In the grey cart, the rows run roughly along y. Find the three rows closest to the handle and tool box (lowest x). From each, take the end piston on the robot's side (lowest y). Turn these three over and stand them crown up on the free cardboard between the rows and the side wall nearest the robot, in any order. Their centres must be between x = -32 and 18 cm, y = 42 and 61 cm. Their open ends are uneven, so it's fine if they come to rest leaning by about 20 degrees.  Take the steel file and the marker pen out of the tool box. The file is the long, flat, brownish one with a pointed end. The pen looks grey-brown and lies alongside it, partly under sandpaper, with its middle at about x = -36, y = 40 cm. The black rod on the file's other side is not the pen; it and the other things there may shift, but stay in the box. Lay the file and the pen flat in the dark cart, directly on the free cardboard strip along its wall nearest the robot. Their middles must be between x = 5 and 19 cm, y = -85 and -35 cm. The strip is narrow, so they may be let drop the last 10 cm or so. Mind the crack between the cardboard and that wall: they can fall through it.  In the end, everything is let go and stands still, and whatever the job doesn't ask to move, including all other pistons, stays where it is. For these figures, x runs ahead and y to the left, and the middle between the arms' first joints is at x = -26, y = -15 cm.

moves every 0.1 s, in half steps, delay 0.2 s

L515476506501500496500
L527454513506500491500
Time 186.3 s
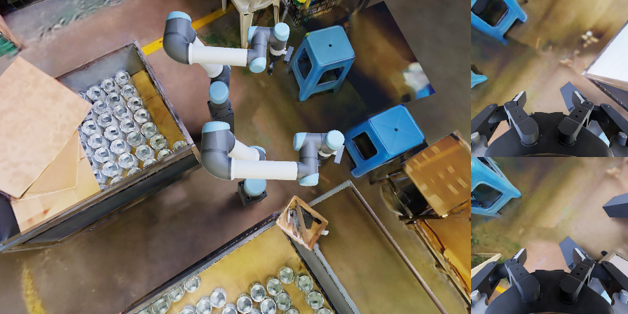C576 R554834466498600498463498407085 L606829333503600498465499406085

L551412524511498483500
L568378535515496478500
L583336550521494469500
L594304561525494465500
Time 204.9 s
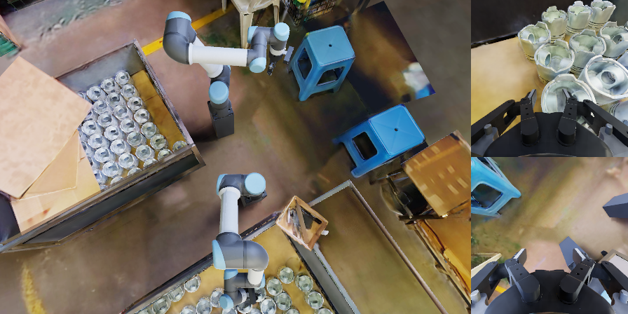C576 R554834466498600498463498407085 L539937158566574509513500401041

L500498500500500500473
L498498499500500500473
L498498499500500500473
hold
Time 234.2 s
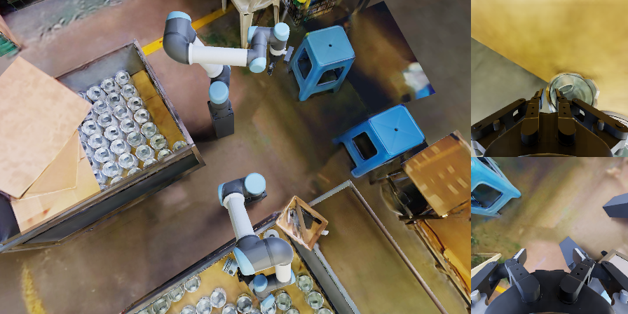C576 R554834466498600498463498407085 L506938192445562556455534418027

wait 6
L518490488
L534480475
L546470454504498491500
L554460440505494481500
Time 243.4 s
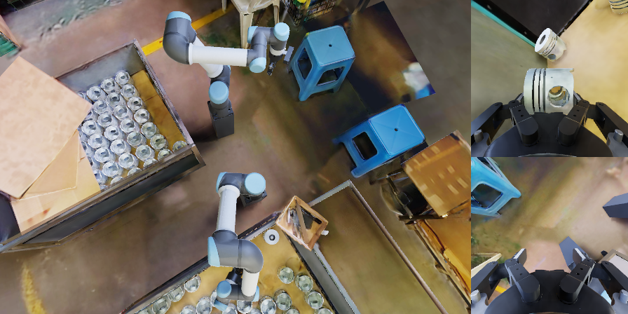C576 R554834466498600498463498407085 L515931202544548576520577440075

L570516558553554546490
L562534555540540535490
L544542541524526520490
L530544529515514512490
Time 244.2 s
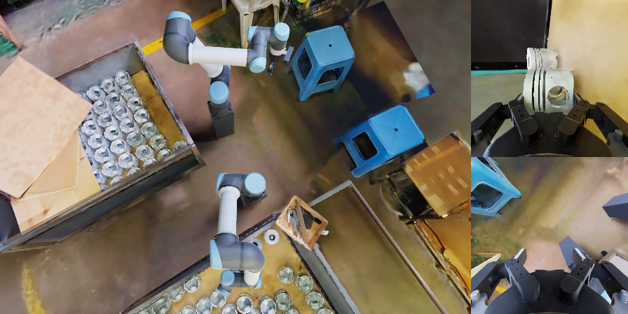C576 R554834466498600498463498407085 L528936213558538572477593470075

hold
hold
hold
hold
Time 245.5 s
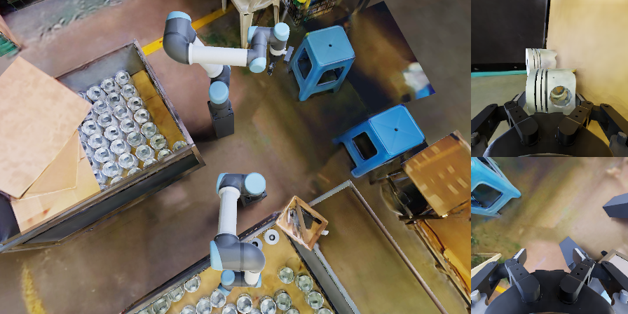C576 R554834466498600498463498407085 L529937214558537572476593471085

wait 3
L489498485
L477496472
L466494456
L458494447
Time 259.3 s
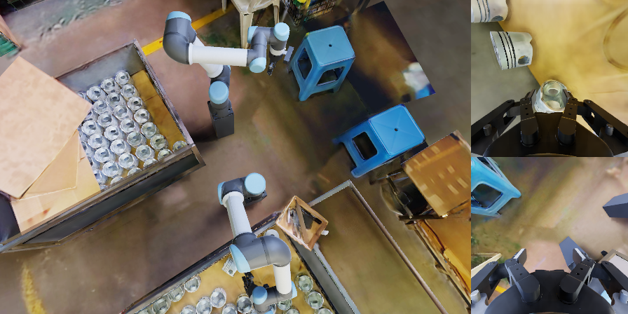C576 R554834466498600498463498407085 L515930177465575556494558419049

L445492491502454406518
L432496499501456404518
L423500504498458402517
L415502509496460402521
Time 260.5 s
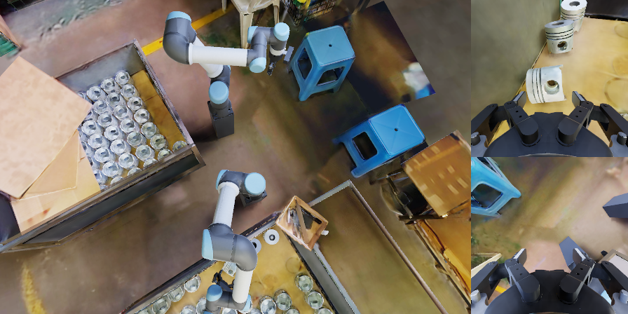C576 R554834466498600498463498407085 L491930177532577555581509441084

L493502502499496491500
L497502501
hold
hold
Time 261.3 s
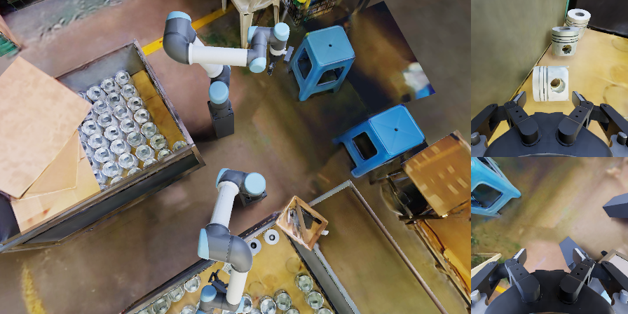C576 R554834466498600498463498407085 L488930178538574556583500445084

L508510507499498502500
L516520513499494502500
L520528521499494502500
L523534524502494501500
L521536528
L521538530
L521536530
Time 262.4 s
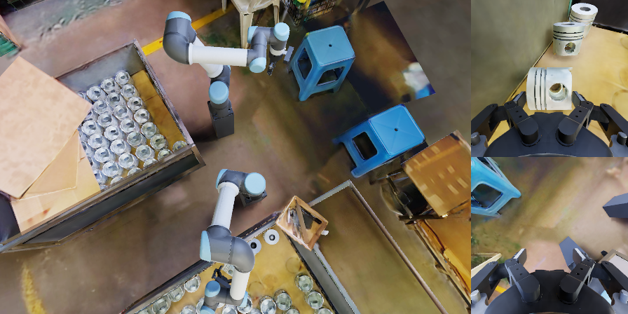C576 R554834466498600498463498407085 L492937183536574557585500447084

L505504504500500500475
L501500503500500500460
L500498500500500500460
L500498500500500500460
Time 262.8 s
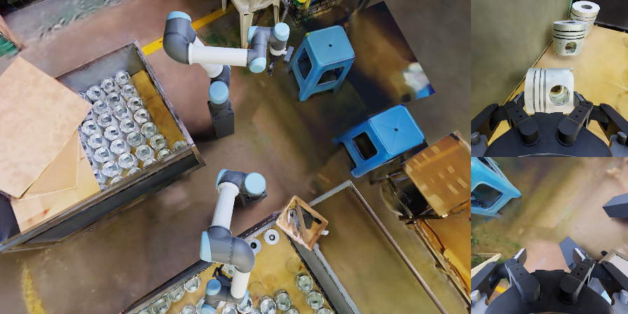C576 R554834466498600498463498407085 L493939184536574557585500447079

L500498500500500500460
L500498500500500500460
hold
hold
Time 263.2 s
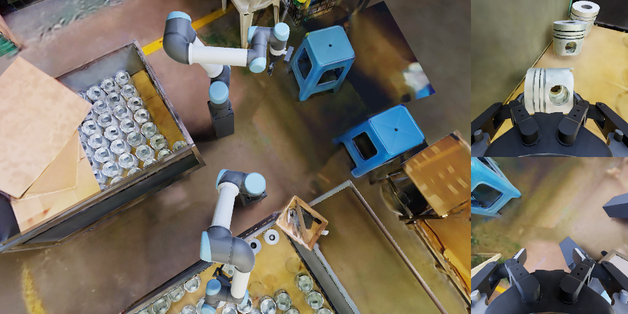C576 R554834466498600498463498407085 L493939184536574557585500447075

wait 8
L500474500501502503490
L499448502503504503490
L500444506517520517490
L500448511531536530490
L501464513544552541490
L503476514551562550490
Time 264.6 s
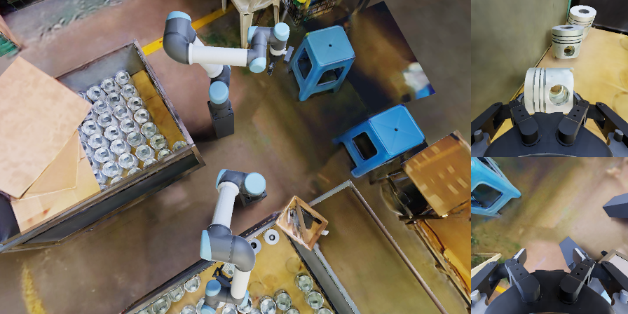C576 R554834466498600498463498407085 L493934184536573558583504444075

L503484514556568554490
L502490516560570556490
L502494516562572556490
L502496516562572556490
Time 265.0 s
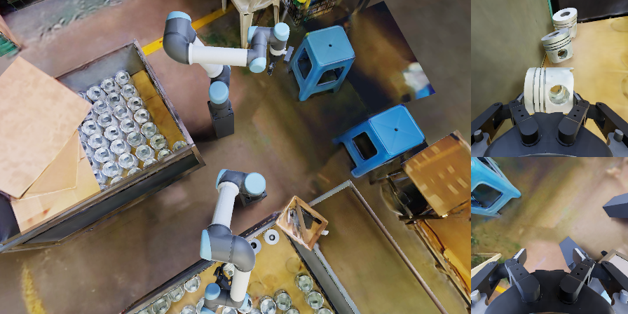C576 R554834466498600498463498407085 L493930186537568563564530430075

L504496517562572556490
L504496517562572556490
L504498517562572556490
L504498517562572556490
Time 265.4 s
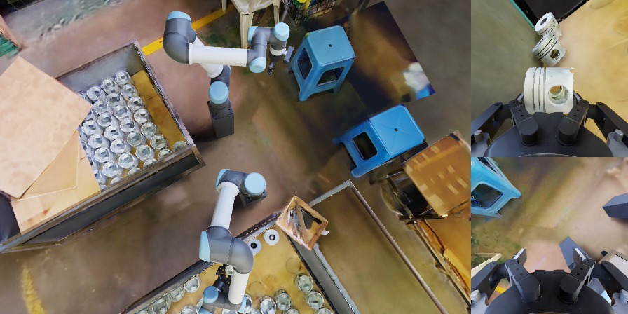C576 R554834466498600498463498407085 L493929188541561568531561427075

L503500519562572556490
L505504519560570556490
L511524526547556544490
L518542531537542532490
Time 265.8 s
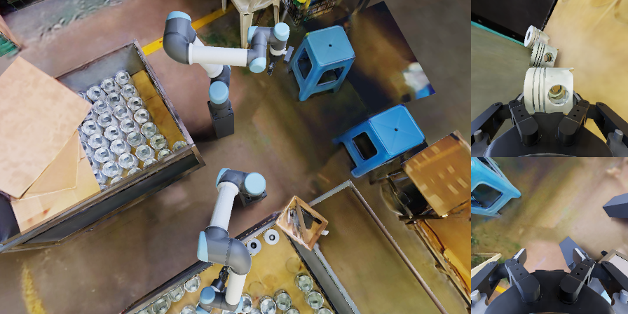C576 R554834466498600498463498407085 L494928190548554569494581441075

L517550528522526520490
L515552523513514510490
L511540517509508506490
L506530511506504502490
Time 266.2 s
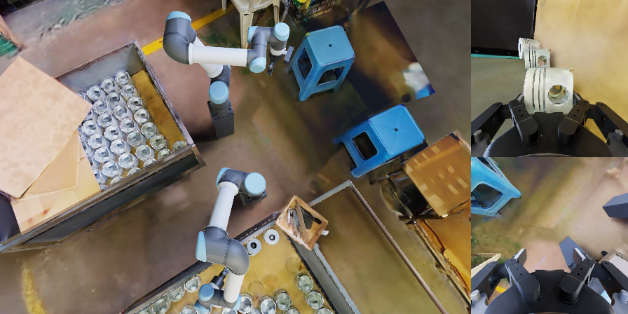C576 R554834466498600498463498407085 L496932193554551567470586459075

L503520508
L502512505
L502510505
L503508503
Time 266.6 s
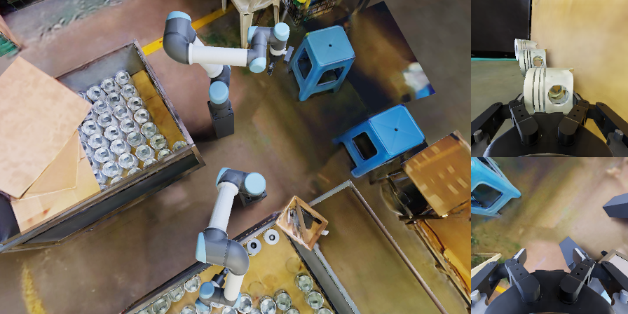C576 R554834466498600498463498407085 L496934194554550567469586461075

L501506503
L501504503
hold
hold
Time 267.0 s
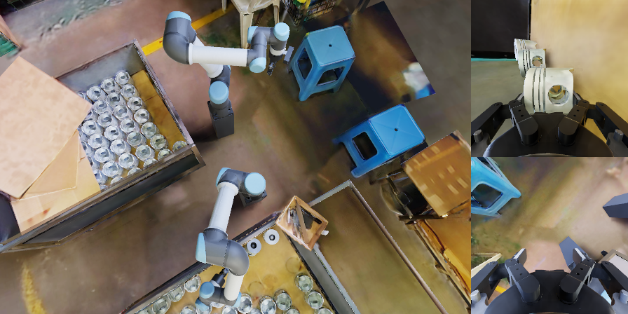C576 R554834466498600498463498407085 L496935194554550568469587461075

hold
hold
L501498498500500500514
L501498498500500500510
L501498498500500500510
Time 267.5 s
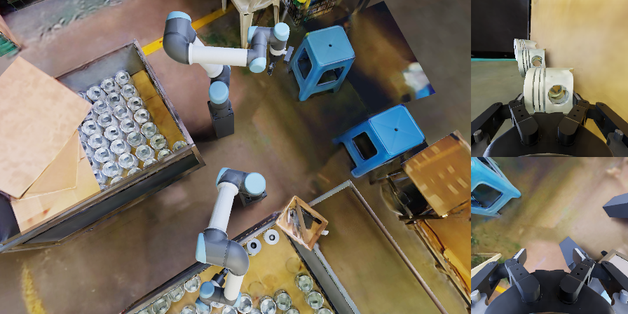C576 R554834466498600498463498407085 L496936194554550568469587462075

L500498500500500500510
L500500500498500499507
hold
hold
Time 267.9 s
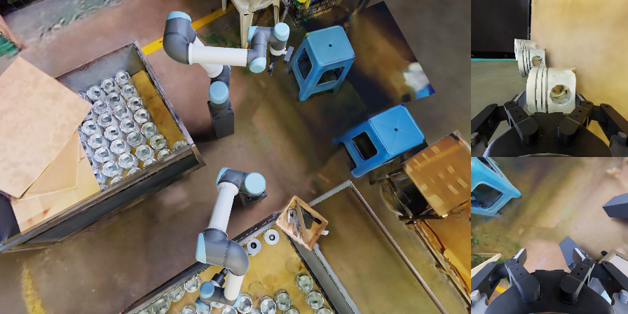C576 R554834466498600498463498407085 L496935194554549568469587462085

hold
hold
hold
hold
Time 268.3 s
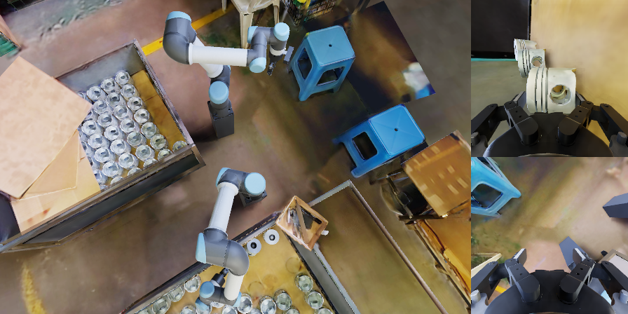C576 R554834466498600498463498407085 L496936194554550567469587461085

hold
L487496484
L476496469
L464494456
L457496446
L454488443
L450478442
L458444449
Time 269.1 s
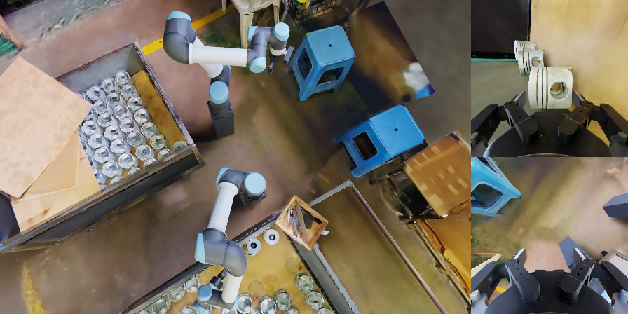C576 R554834466498600498463498407085 L493934190555550567469586461085

L465410458
L493380474491494501500
L520358488481488499500
L557348503467480498500
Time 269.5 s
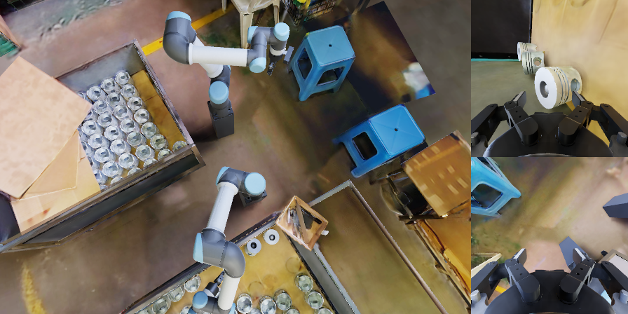C576 R554834466498600498463498407085 L488928183555550567469587461085

L586346517456474498500
L609346528446470496500
L624346534441468496500
L634346537438466495500
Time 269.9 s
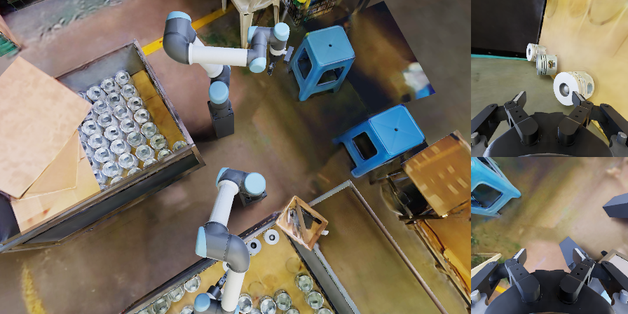C576 R554834466498600498463498407085 L493910183551558564472581449085

L639344540436464494500
L643342541433462495500
L647338543431462494500
L646332544432466497500
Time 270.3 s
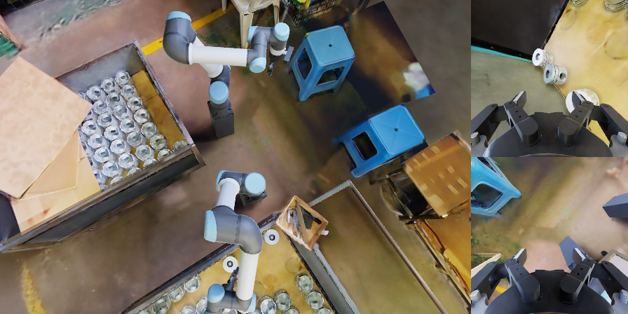C576 R554834466498600498463498407085 L508891187544572554483565426085

L645326546434472500500
L637318550443488508500
L628310552453502516500
L615304558464524525500
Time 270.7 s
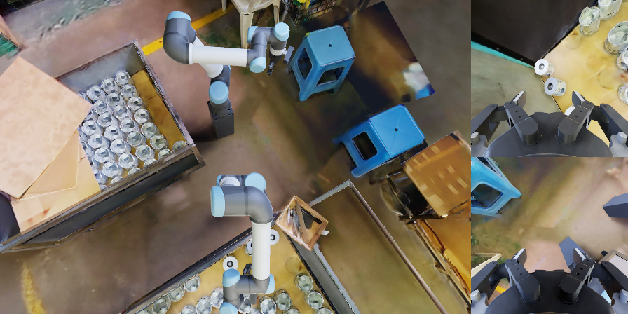C576 R554834466498600498463498407085 L528868192537586535496539408085

L603298560474540533500
L591292564483558538500
L581290566489570543500
L574288568495582545500
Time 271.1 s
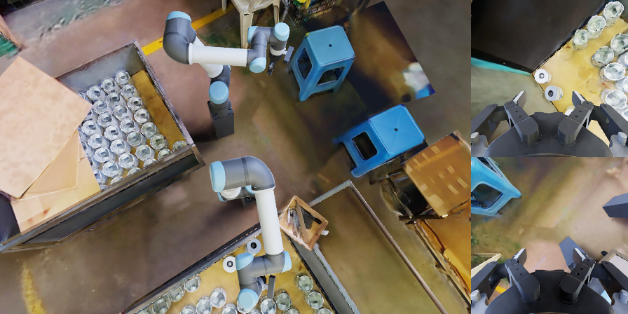C576 R554834466498600498463498407085 L540847198531593520486525404085

L568286572500588549500
L569292581504592549500
L571296592508594550500
L578316612513592548480
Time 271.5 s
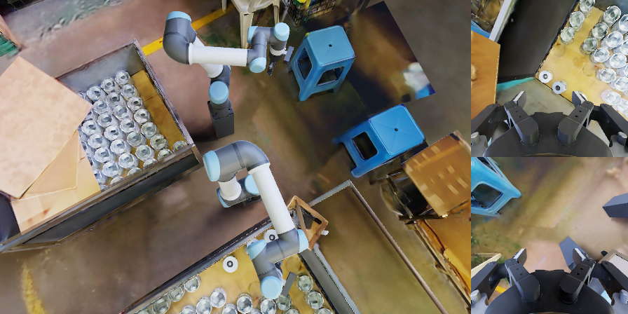C576 R554834466498600498463498407085 L550822206518598510452517414085

L586336631518590546480
L593378652525580540467
L599416670530570533467
L601458681535560527464
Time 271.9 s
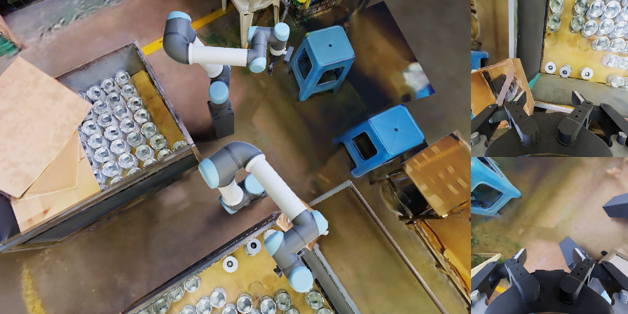C576 R554834466498600498463498407085 L561797221500599513418508444070

L602490688538552519471
L591532667533540515482
L579566643526528510484
L558580604519518507500
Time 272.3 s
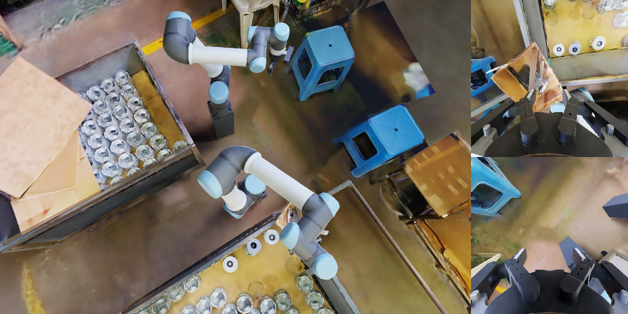C576 R554834466498600498463498407085 L573793242496596528406506467037

L542584573511510504500
L526564544506506502500
L516544526
L508526512
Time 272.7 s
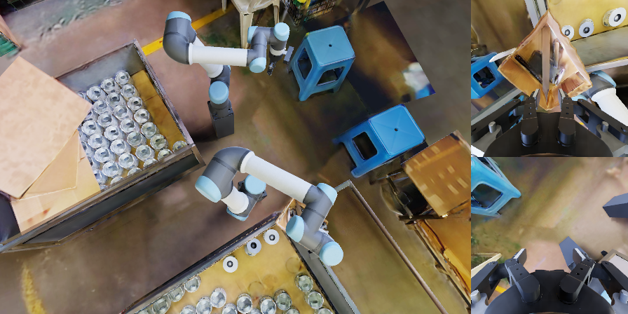C576 R554834466498600498463498407085 L579801254496594535404505474034

L506514507
L504506501
L504504501
hold
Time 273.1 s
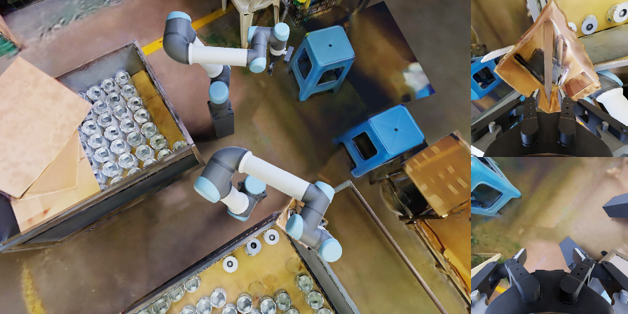C576 R554834466498600498463498407085 L580805256496593535403505475034

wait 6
L497522507506500502500
L496546516509500504500
L495572524514500503500
L493590529516500504500
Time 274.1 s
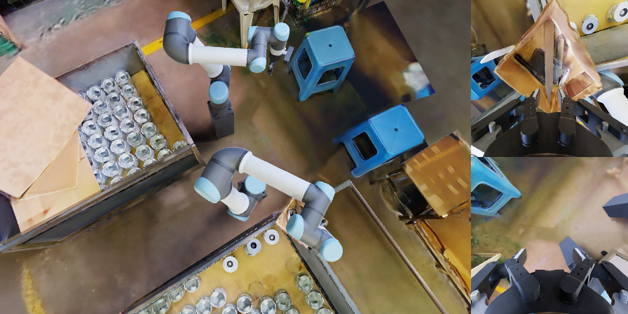C576 R554834466498600498463498407085 L581806256495593536403505475034

L493586529514500503500
L493576529510502502500
L494562526506502500500
L495550524
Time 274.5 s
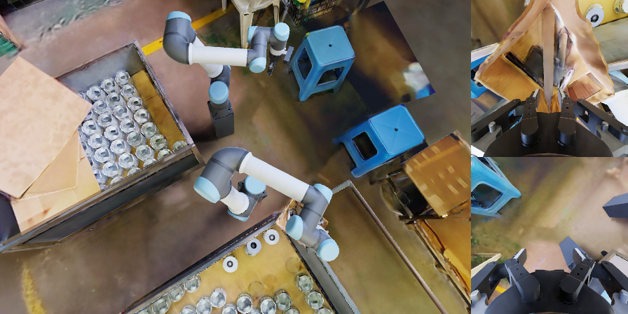C576 R554834466498600498463498407085 L580815260494591542403505475034

L496542520
L496538520
L497528514
L498518510
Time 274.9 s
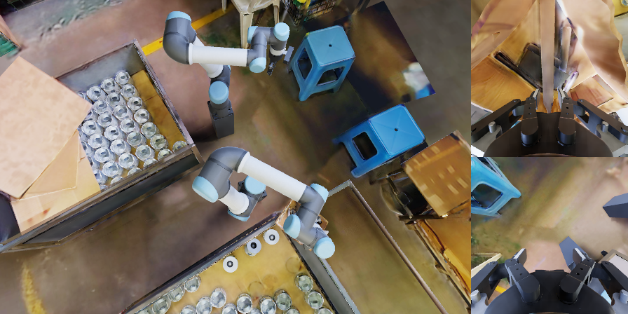C576 R554834466498600498463498407085 L580822262494590544403505476034

L498510506
L499506504
hold
hold
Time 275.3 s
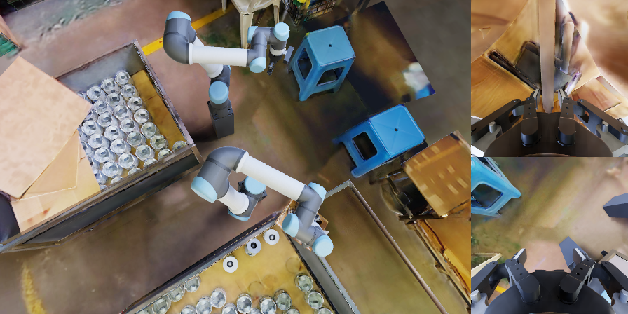C576 R554834466498600498463498407085 L580825264494590544403505476034

hold
hold
hold
hold
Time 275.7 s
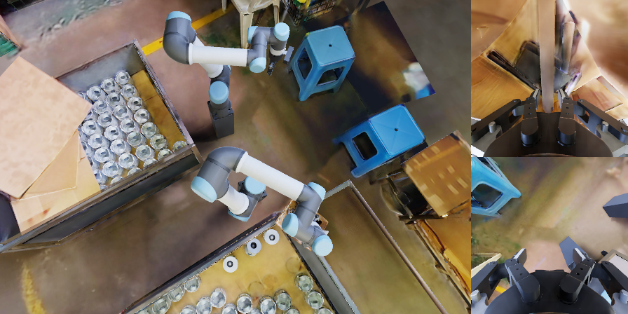C576 R554834466498600498463498407085 L580825264494590544403505476034

hold
L500498500500500500465
L500498500500500500465
L500498500500500500465
hold
L500500500500500500478
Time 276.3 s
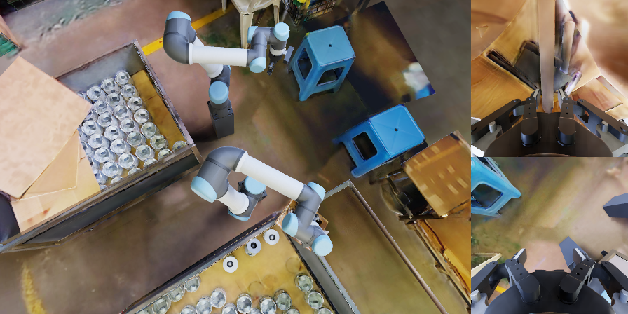C576 R554834466498600498463498407085 L580825264494590544403505476022

L500500500500500500478
L500500500500500500478
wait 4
L499484497
L496468494
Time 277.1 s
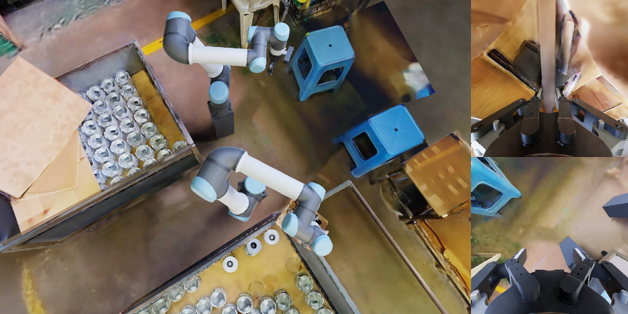C576 R554834466498600498463498407085 L580825264494590544403505476022

L494444493
L490426492
L488406491
L486390492
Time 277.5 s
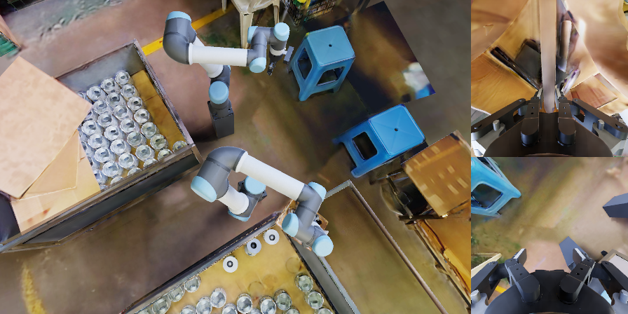C576 R554834466498600498463498407085 L579821264494590544403505476022

L481380493
L480374492
L480388492
L481402493
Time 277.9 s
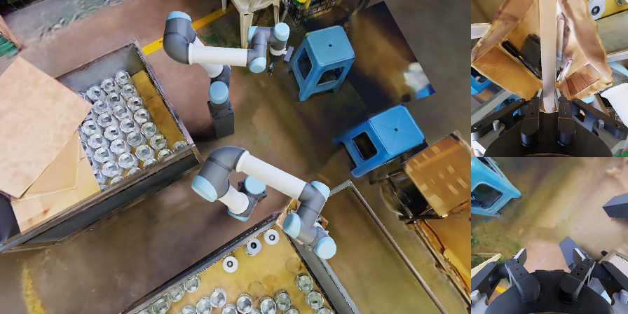C576 R554834466498600498463498407085 L578809263494590544403505476022

L487432495
L491456496
L495476496
L497488497
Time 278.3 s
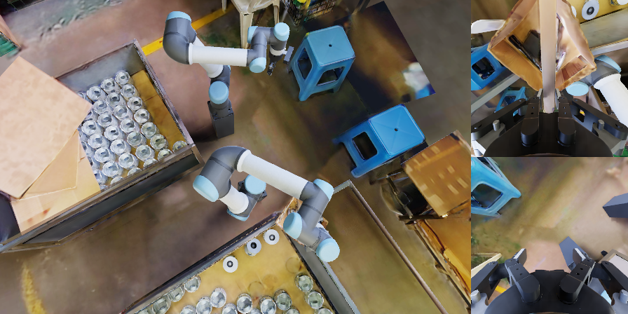C576 R554834466498600498463498407085 L575797263494590544403505476022

L499496497
hold
hold
hold
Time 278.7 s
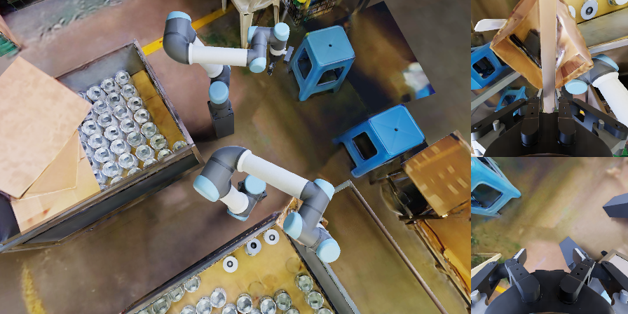C576 R554834466498600498463498407085 L575795262494590544403505476022

L483500478500510500490
L464500460499522502490
L430500427499542502490
L401500401499560502490
L366500383499576502490
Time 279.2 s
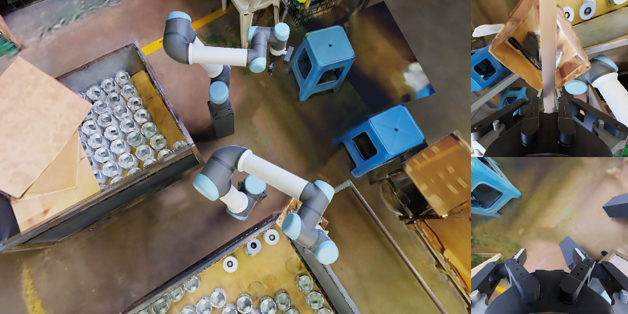C576 R554834466498600498463498407085 L572795259496590544402505481022

L338502376499586502490
L312502383499594502490
L294502395497596501490
L280502420497596501490
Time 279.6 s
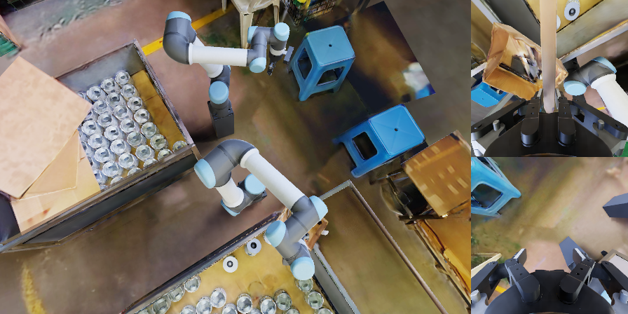C576 R554834466498600498463498407085 L559795247507590543400504508022

L270502440497596501490
L266504466499594502490
L262504488499594502490
L262506514499592502490
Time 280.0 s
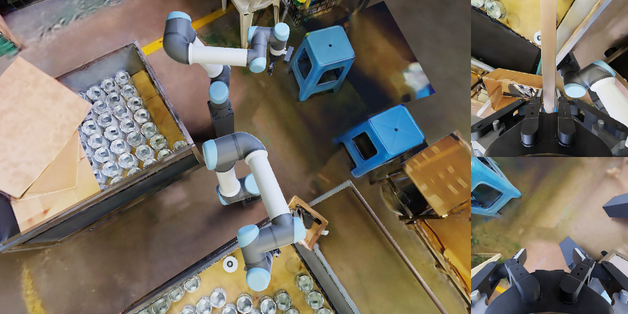C576 R554834466498600498463498407085 L533795235523590536412504547022

L264506536499592502490
L271508563499590502490
L276508584499588502490
L288510608499586502490
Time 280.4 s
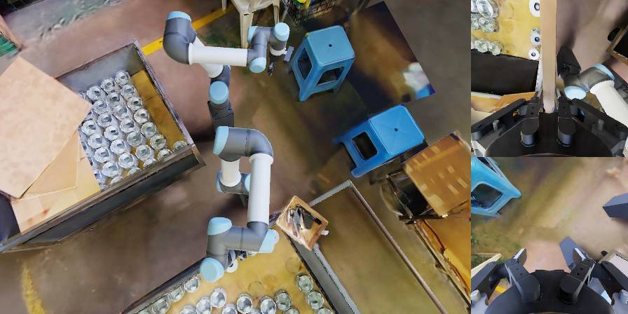C576 R554834466498600498463498407085 L505796235534591525436503577022

L296512624499586502490
L312514645501584503490
L323514660501584503490
L340516678501584503490
